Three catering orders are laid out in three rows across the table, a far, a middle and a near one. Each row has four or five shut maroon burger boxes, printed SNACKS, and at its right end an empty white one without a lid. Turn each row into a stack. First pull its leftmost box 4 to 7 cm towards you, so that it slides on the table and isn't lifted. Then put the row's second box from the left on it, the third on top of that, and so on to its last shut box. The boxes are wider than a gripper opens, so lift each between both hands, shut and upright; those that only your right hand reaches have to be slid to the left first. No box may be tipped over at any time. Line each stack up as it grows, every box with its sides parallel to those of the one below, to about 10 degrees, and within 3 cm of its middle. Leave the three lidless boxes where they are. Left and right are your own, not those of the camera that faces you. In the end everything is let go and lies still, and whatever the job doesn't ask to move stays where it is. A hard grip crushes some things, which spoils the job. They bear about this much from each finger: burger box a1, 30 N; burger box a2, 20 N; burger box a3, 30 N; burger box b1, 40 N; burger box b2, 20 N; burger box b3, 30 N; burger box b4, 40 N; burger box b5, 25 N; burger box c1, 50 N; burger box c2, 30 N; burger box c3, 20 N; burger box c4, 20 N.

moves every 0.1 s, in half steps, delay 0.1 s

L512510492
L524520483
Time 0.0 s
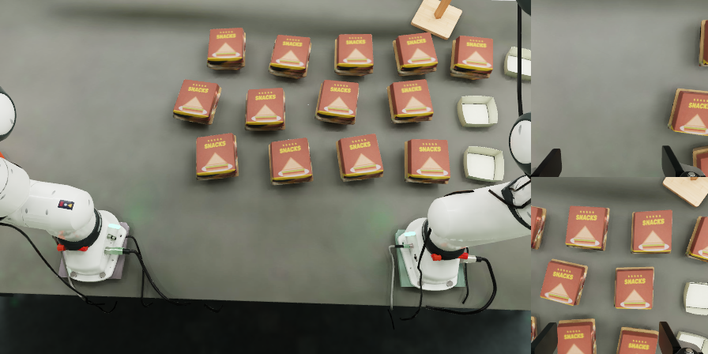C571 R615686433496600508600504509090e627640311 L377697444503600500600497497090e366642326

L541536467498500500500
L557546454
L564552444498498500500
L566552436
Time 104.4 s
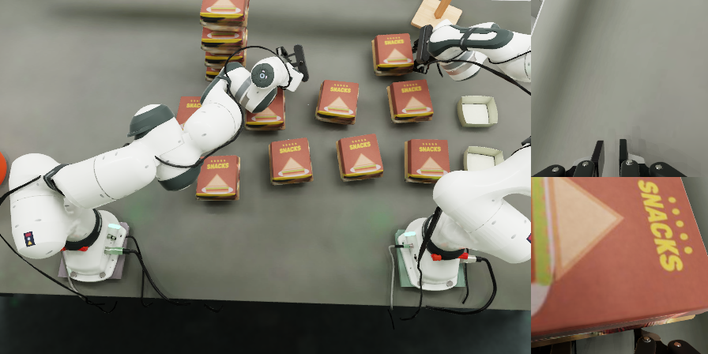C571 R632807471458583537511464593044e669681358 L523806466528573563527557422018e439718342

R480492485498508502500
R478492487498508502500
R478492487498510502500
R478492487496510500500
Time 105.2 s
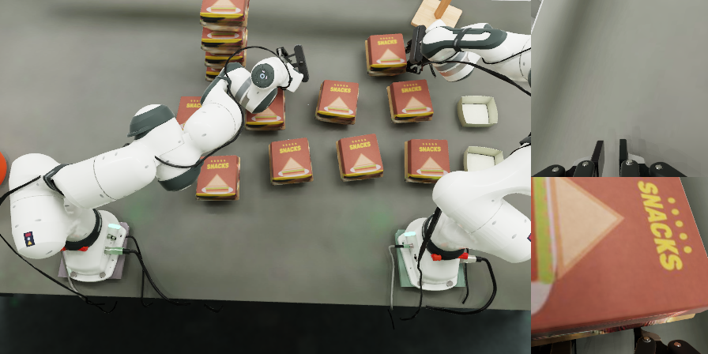C571 R626807471457582537512464593044e667681359 L523806466528573562526557422018e439718342

R504492486498510500500
R504492486498510500500
R502494486496508500500
R502494486496506500500
R502494490
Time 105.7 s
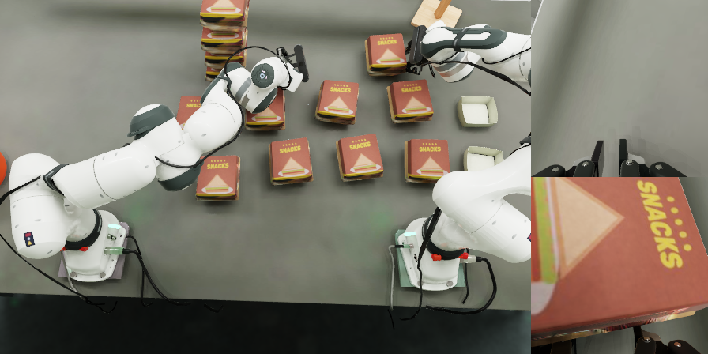C571 R627807470458582538514465592044e667680359 L523806466528573562526557422018e439718342

R502496496
hold
hold
R500506502
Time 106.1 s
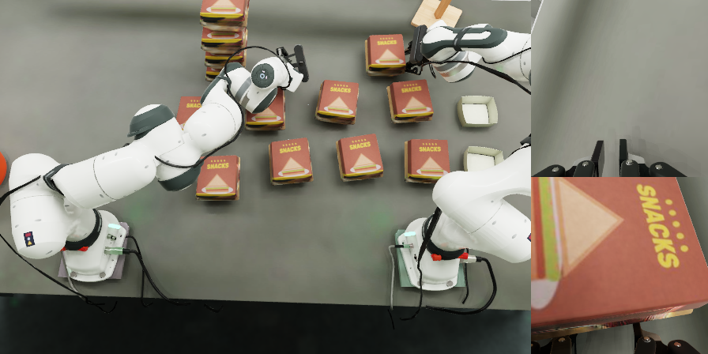C571 R627805469459583538515466593044e666678358 L523806466528573562526557422018e439718342

R500504502
R500504504
R498502504
R498502504
R498502504
R500502504
R506502508502502498500
R512502510502504496500 L498500500500496500500
R508502514502508488500 L498500498500492500500
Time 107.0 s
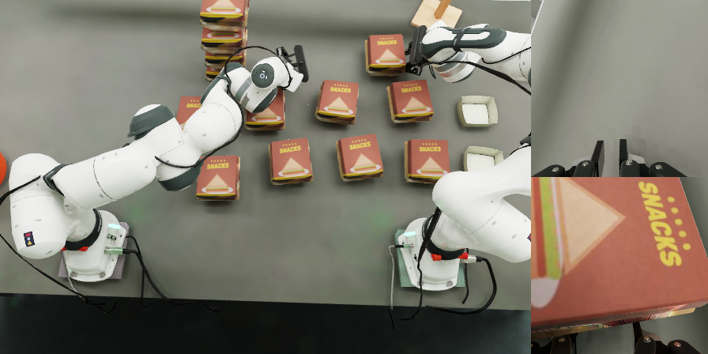C571 R627806469460583538515465593044e665678359 L523806466528573563526557422018e439718341

R500500518500512484500 L498500496500488500500
R477496519500508486500 L502502496500488498500
R454490517500500490500 L504506498502492498500
R438488514500492496500 L502510502502494498500
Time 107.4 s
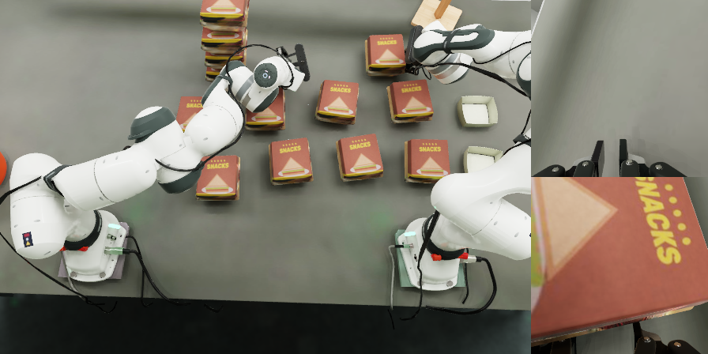C571 R626808471466585540517464592044e660678361 L523804465525574563528557423018e440718340

R434490512500486500500 L500514504
R428496508500484502500 L500514506
R420498506498482504500 L504510504
R438500504498486504500 L508506502
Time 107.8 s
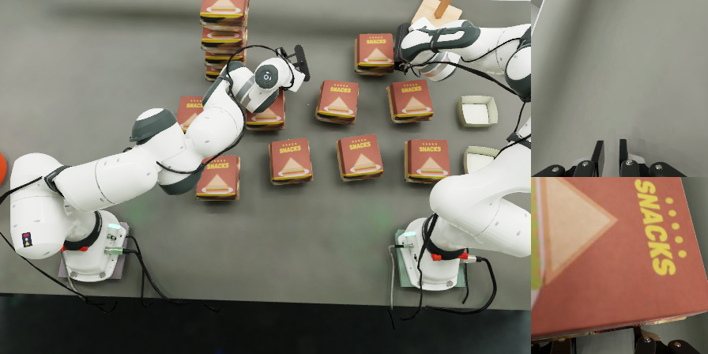C571 R616806472465586538513464592044e654677363 L522806465523573564530557423018e440718339

R430502502498490504500 L512500502
R424504500500494504500 L512496502
R410506498498494504500 L508496502
R398506497500496504500 L502498504
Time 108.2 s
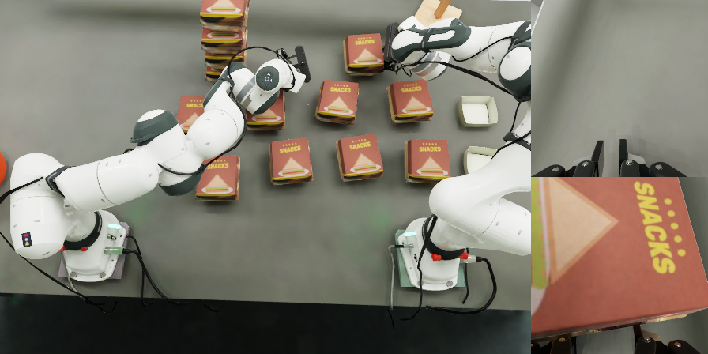C571 R605805472463585536509464593044e650677364 L523806465524573564530557424018e440720339

R396506497500498504500
R398508495500498504500
R430512496
R434514496
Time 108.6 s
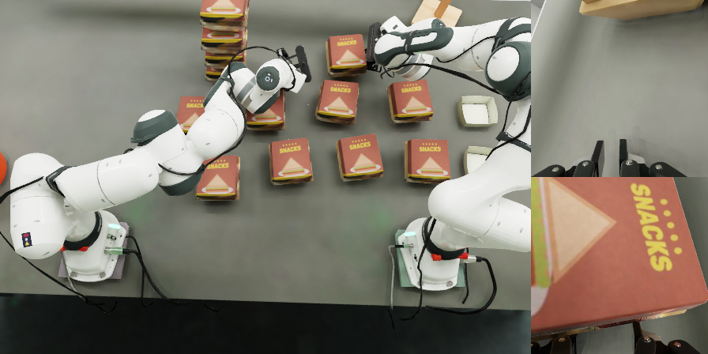C571 R589804470460585536509465593044e643677366 L523806465524573564530557424018e440720339

R432514498500500504500
R418514496
R432514500
R428514500 L502502498
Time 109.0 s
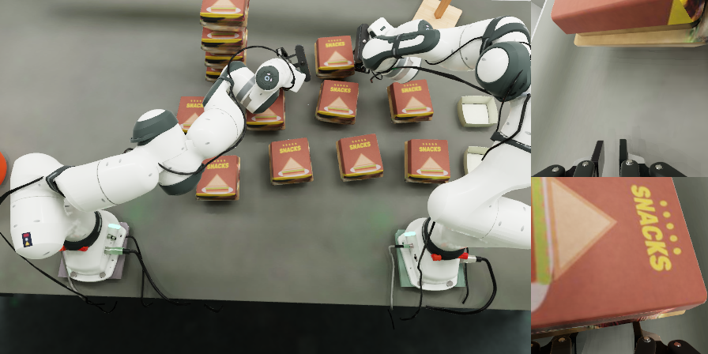C571 R579804469460584535509465593044e638677367 L523806466524573565531557424018e440720339

R434516502500500504500 L502502498
R436514504
R440514508
R448516509500500506500
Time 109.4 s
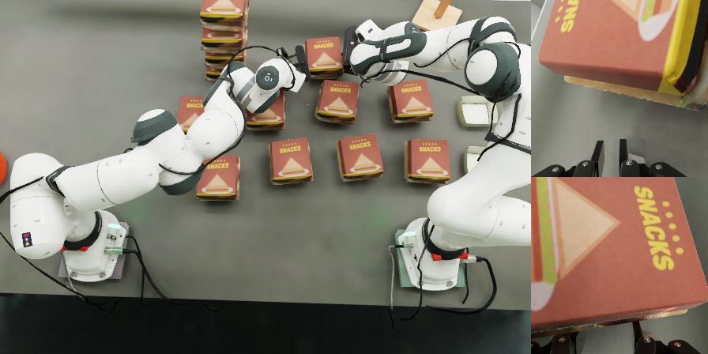C571 R569804467459584535509465593044e633677368 L523806466524573564531557424018e440720339

R464516511
R472518513
R474518513
R472516513
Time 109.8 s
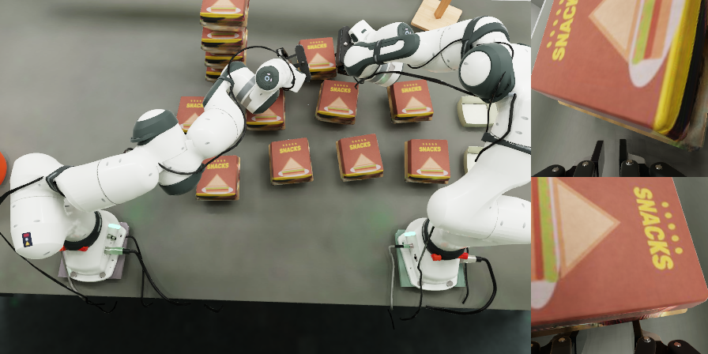C571 R564804466458584535509465593044e630677368 L523806466524573564531557424018e440720339

R470516511
R470516511
R470516511
R474518513
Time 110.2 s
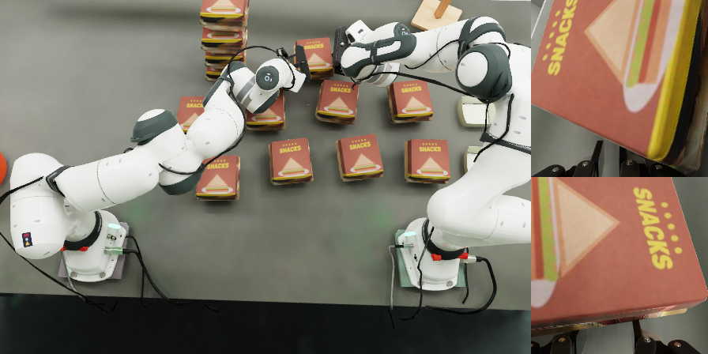C571 R561804466458584535509465593044e628678369 L523806466524573564531557424018e440720339

R480518513
R486518512
R490518512
R490518512
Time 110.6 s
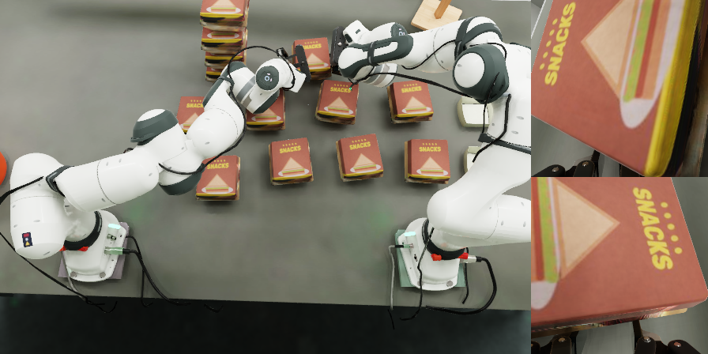C571 R559804466458584535509465593044e627678369 L523806466524573564531557424018e440720339

R490518512
R492516510
R492512508
R494506506
hold
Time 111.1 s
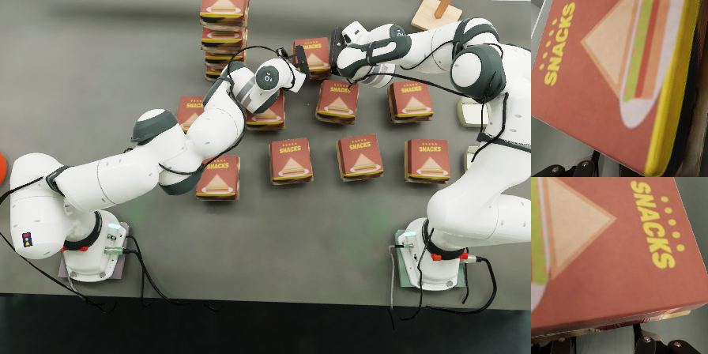C571 R558807468457583535510466593044e627680370 L523806466524573564531557424018e440720339

R500494500
R500492498
R500494496
R502494496
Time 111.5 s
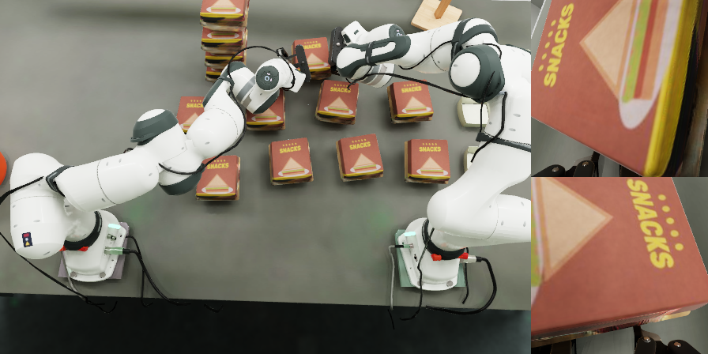C571 R558807468457583535510466593044e627681371 L523806466524573564530557424018e440720339

R502496496
R504496496
R504496496
R504496496
R504496496
R500496498500502500500 L504498502500502500500
R494498498 L508498508500504500500
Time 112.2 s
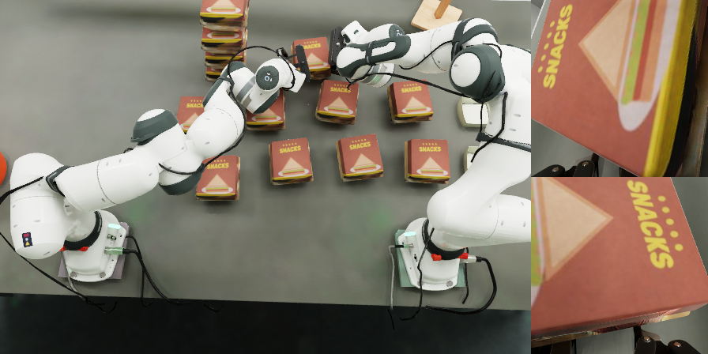C571 R558807468457583536510465593044e627681371 L523806466524573564530557424018e440720340

R488498500500506500500 L512498514500506500500
R482498502500508500500 L517500520500508498500
R482500502500508500500 L514500518500506498500
R482502500498508500500 L512502514
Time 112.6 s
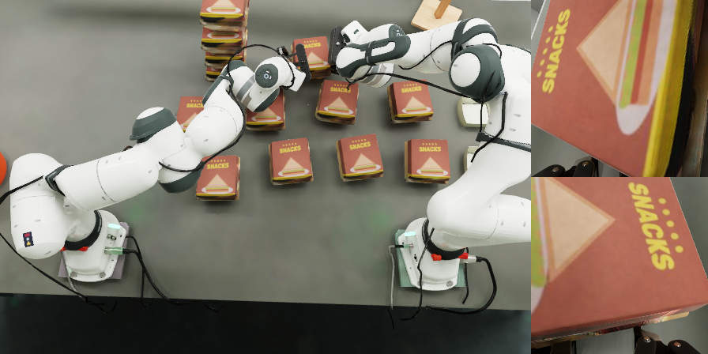C571 R558806469457582537511464593044e627681371 L524806467526573563528557423018e439720341

R482500498496508500500 L512498508
R484496498496506500500 L514498502
R486476498496506500500 L514480500
R486456498496506500500 L512460500
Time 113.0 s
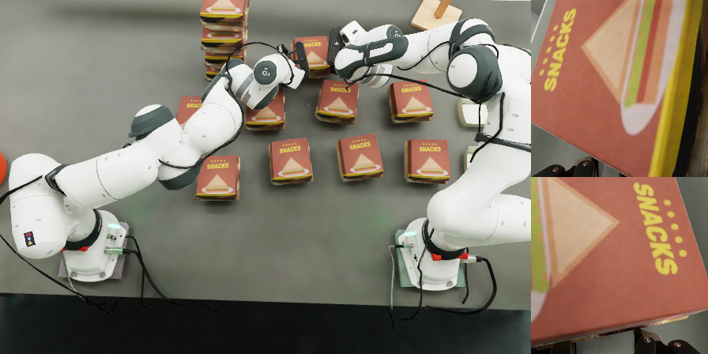C571 R557806469458583537511464593044e626681371 L524805468527573563528557423018e438720343

R486448496496506502500 L512450500
R486446492496506500500 L508446500
R484460484494504502500 L506460496
R483476478492504502500 L506476490
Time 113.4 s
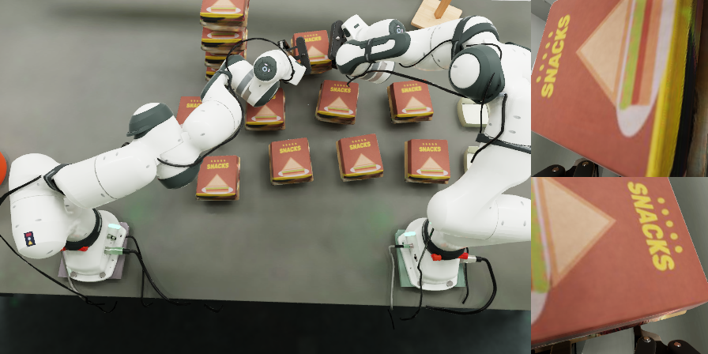C571 R557800472458582539512462592044e625679369 L525800470528572564528557423018e438719343

R483490476492504502500 L506488486
R483498476492504502500 L506494486
R483500476492504502500 L506496486
R483498476492506502500 L504496486
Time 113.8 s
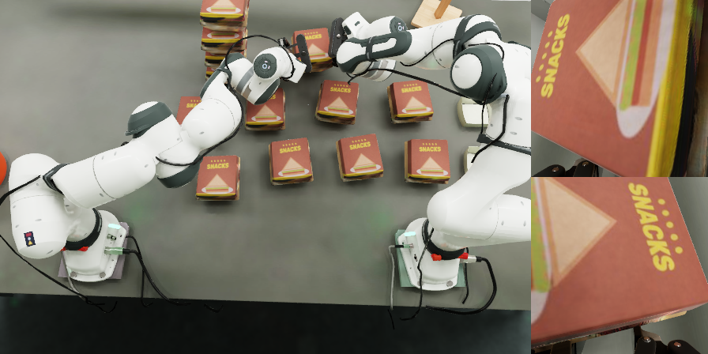C571 R557798472458582539512462592044e625677368 L525798470528572563528557423018e438717343

R483496480492504502500 L506492490
R482494484 L506492492
R482494488 L506492496
R482494490 L506492498
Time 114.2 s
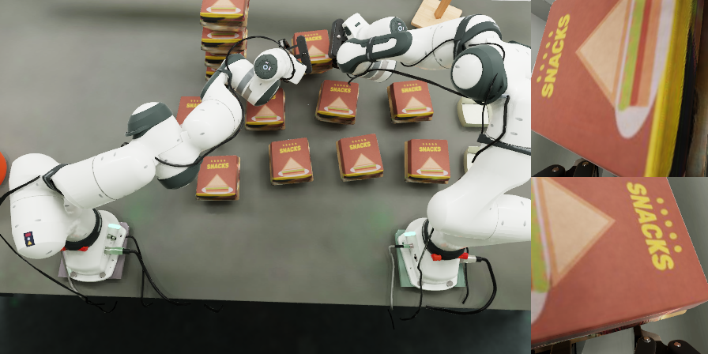C571 R558799470458583538513464592044e625676368 L525799469527573563528556422018e439716342

R482494490 L506492498
R482494490 L506494498
R482494490 L506494498
R482494492 L506494498
R482494492 L506494498
R482494492 L506492498
R482494492 L506492498
R482494492 L506492498
R482494492 L506494500
R478480493 L502478500
R476466493 L498464498
R466430491498504500500 L490428498500504500500
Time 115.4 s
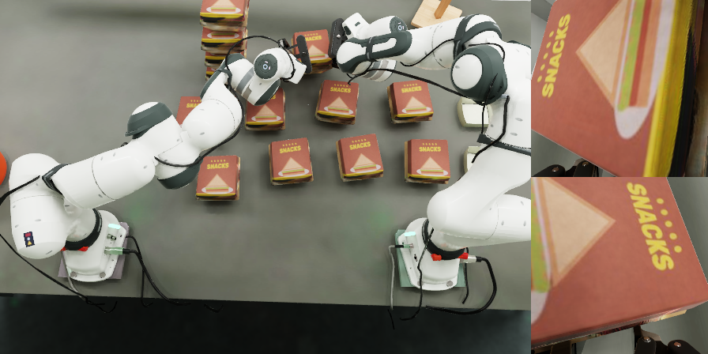C571 R557798470458583538513465593044e625675367 L524798469527573563528556422018e439715342

R458400489 L482396496
R450368485 L474366495500506496500
R445352481498504500500 L472350489498506494500
R445346477 L472344483496506492500
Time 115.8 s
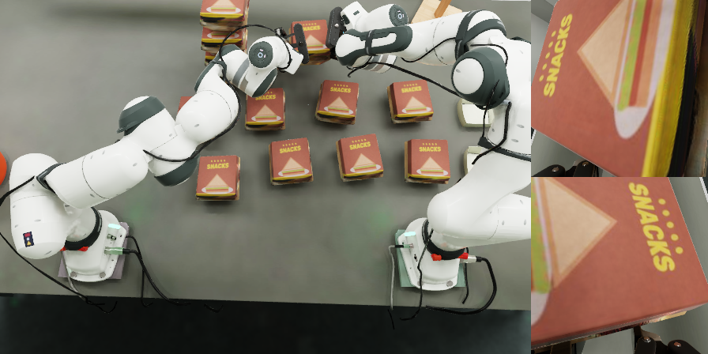C571 R554784471459583539515464592044e622669361 L521784471528572563526558423018e437704340

R445348475498506500500 L471344481496506492500
R445354477 L471348481496506492500
R445358479 L472350483496506494500
R446360483500504500500 L474352485498506494500
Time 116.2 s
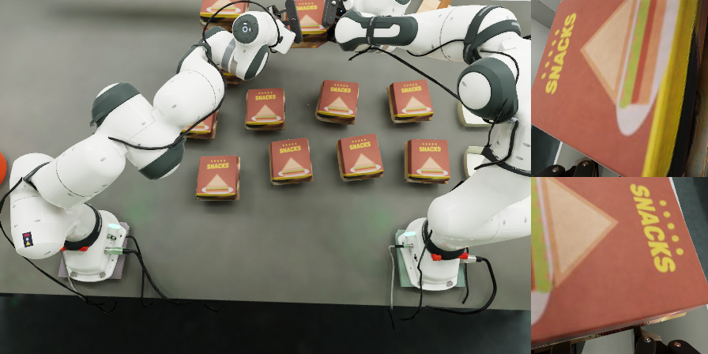C571 R548761469460583539518465592044e618658350 L515760470531572562526556421018e432686338

R446360489 L474350489498506494500
R444358498500504500500 L472350493500506494500
R442356502 L470350495500506494500
R442354506500502498500 L470350497500506494500
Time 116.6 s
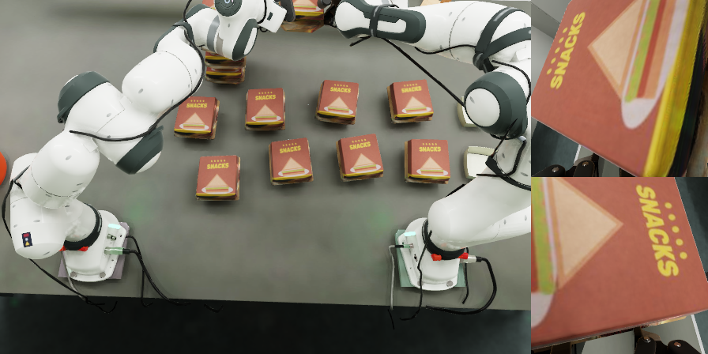C571 R542739467461583540521466592044e616651340 L510737469535572559525554420018e423671335

R444354508502502498500 L472350497500506496500
R436366510 L464360497500506496500
R430378512502502498500 L456370497500504496500
R414414516502502498500 L440408500502504496500
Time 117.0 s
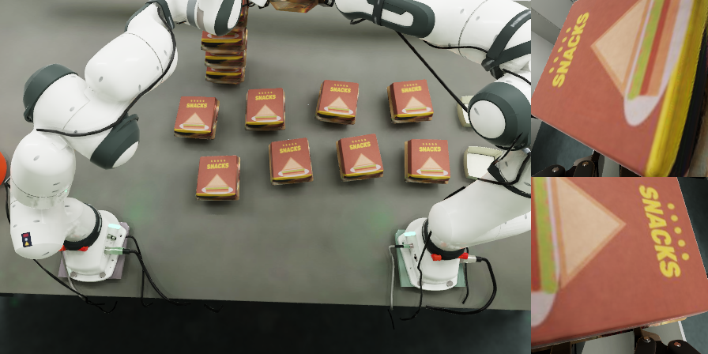C571 R535717465461583540522466591044e615648334 L503715469539572557524552418018e414661333

R402448519504502498500 L428442498502504496500
R401474525504502500500 L426472496
R395498533 L418490496502504498500
R395510543 L414492498
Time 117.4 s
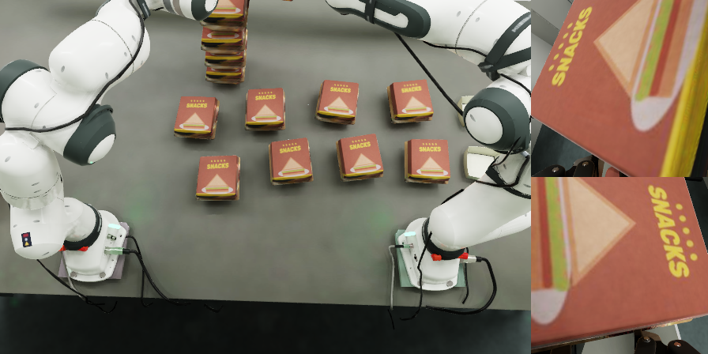C571 R523706461462583540524466591044e612649334 L492706469541572556523551417018e405654331

R393514549504502500500 L410494498504504496500
R415514550 L432490500504502496500
R413512548 L430488500502502494500
R411510548504504500500 L426486500502502494500
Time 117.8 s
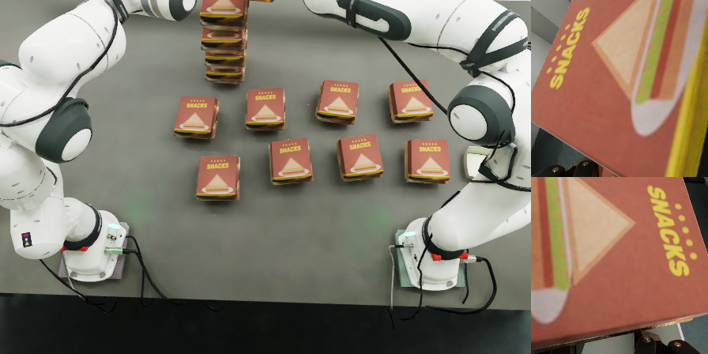C571 R510707460462584540524467591044e606653339 L479707469542572555522550417018e396649330

R403508547506504498500 L416486502504504494500
R419508548506504498500 L434484502504502494500
R415516548506502500500 L430492502504502492500
R415524550506502500500 L428498502504502492500
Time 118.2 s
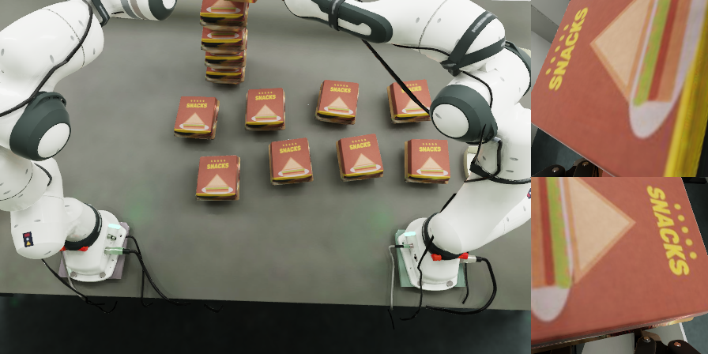C571 R498707460463584540525468591044e600658343 L468708469543572554521550416018e389646329

R417528552508504500500 L430502504504502492500
R425542552508504500500 L438518504504502494500
R435554552508502500500 L448528503504500494500
R457552551508502498500 L468526505504500494500
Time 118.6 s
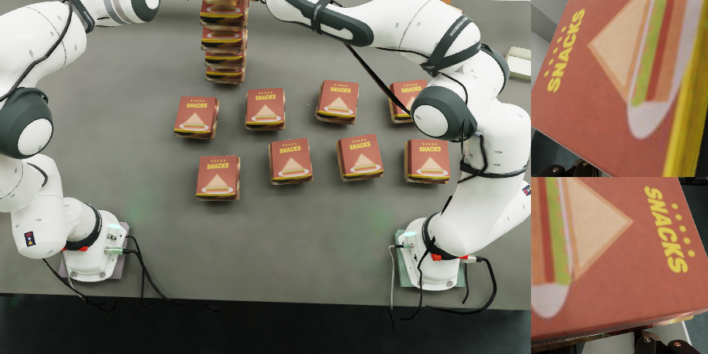C571 R487710460463584540526468591044e594664347 L457711469545572553521549416018e383644328

R475544553508502498500 L486520504504500494500
R489530550508502498500 L496504506504500496500
R497518550510504500500 L502494508504498496500
R519510547510504500500 L486486508504498496505
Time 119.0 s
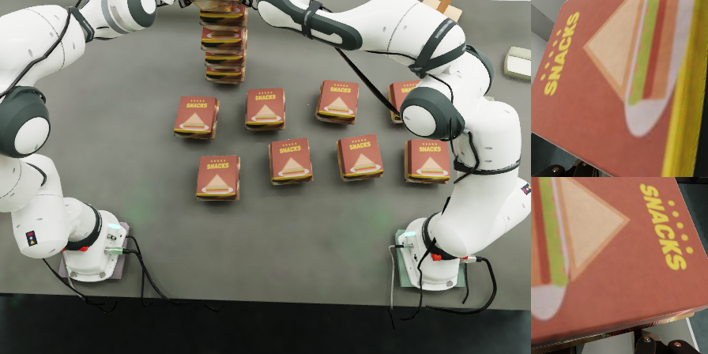C571 R483715460463585539525469592044e591668349 L453717468545572553520549415018e382644328

R539508545510504500500 L468482509504498496505
R569510542510502500513 L450484493504498496531
R597510533508502498513 L435486478502500496527
R607510523506500496513 L431486472502500498525
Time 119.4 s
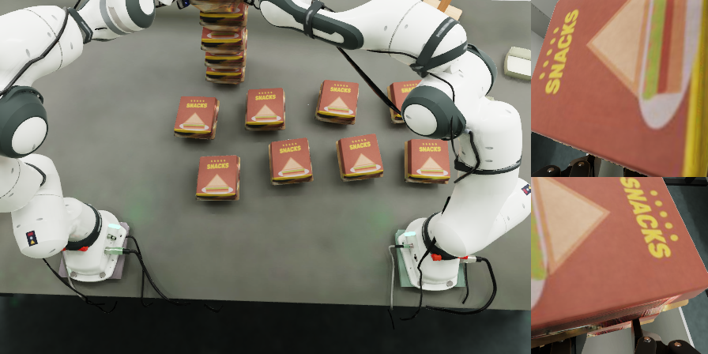C571 R485716463463583541527468591050e592667349 L451717467546572553521549415030e380644327

R600522501502496496509 L439496450500502500527
R588536484498494496508 L448502433498502502515
R575548476498492496508 L460510423496500502514
R561566466496490494500 L468514417494500502500
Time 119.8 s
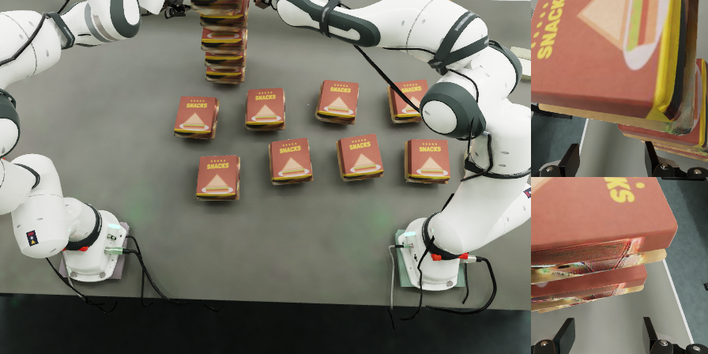C571 R496717462463584540528469591064e599660346 L445720459545574550517548414063e370642324

R549576463496490494500 L472516417494500502500
R543584459494488496500 L472518419494500502500
R535564475496490498500 L472508445
R537562477496490498500 L475512447496498502500
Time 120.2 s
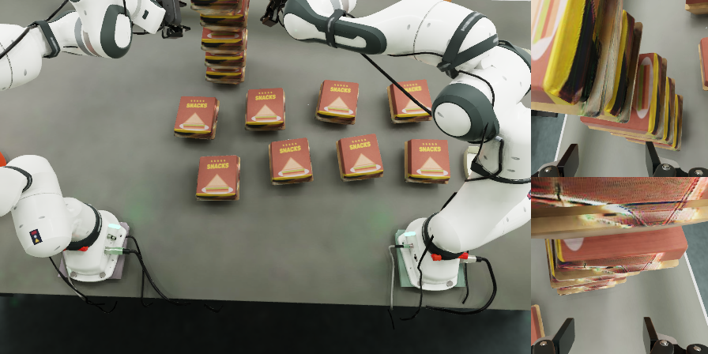C571 R500728454464587534524473593065e602657343 L444725445545578545513544411064e361641319

R537564477496492498500 L474516445494496504500
R537570471496490496500 L476522437492496506500
R533556481498492498500 L477514455494496504500
R535556479498492498500 L485522462492496504500
